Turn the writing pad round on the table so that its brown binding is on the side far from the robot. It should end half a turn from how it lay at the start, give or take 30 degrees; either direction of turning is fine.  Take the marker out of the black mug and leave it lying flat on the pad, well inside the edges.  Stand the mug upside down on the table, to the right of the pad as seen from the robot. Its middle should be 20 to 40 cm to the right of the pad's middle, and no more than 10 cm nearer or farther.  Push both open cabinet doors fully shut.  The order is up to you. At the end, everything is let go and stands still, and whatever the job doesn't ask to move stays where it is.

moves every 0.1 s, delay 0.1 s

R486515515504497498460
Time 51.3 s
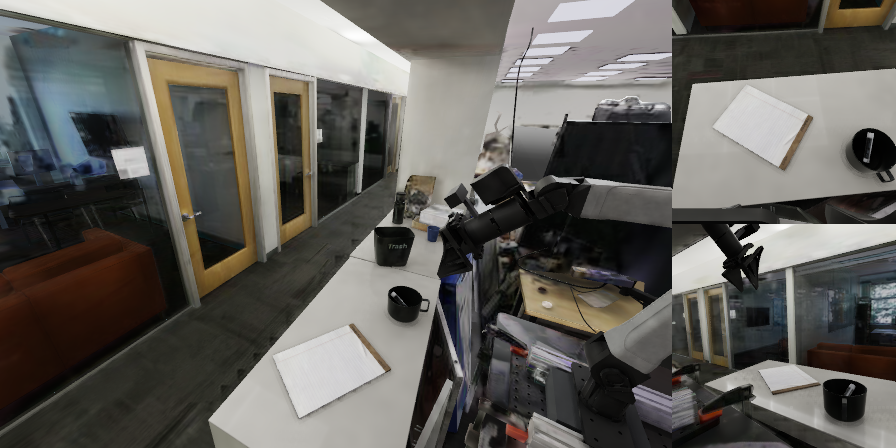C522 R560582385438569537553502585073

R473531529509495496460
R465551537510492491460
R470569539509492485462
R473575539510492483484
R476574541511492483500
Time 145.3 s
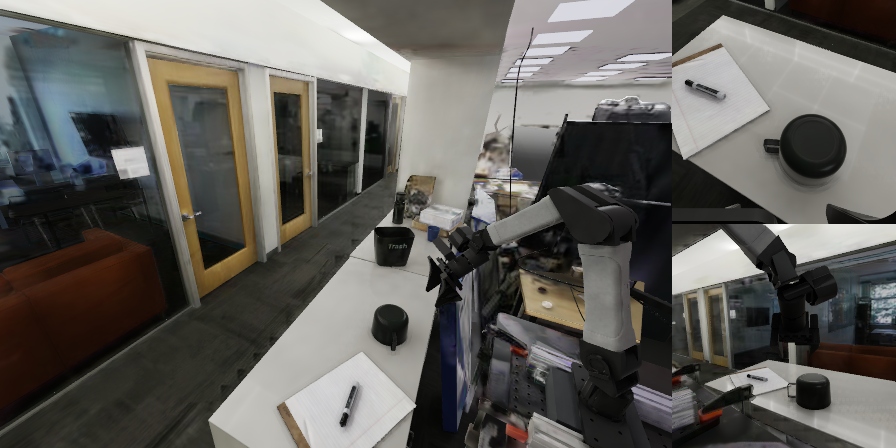C522 R575633422424565497497502600074

hold
hold
hold
hold
hold
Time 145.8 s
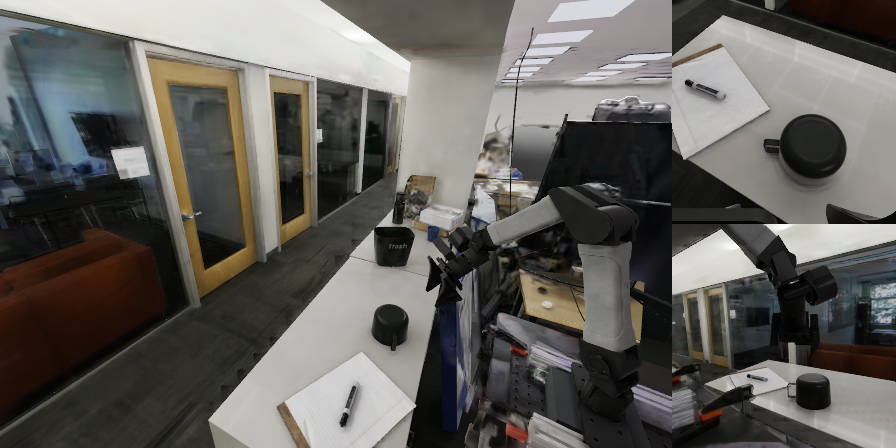C522 R575633422424565497497502600074

hold
hold
hold
hold
hold
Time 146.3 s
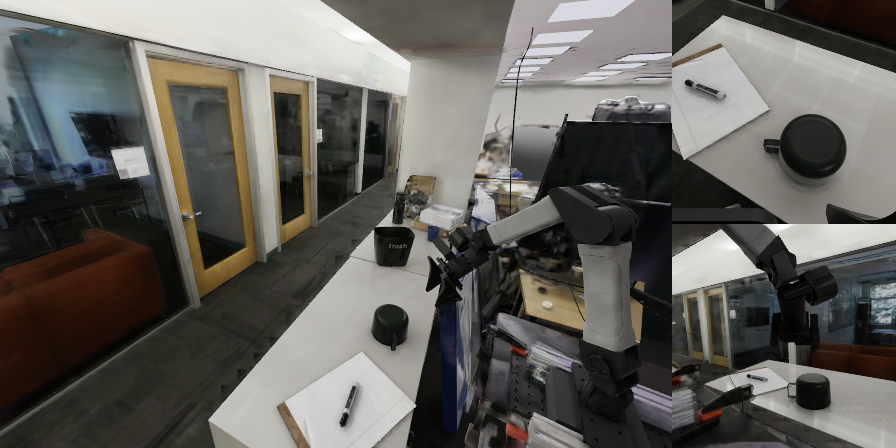C522 R575633422424565497497502600074

done
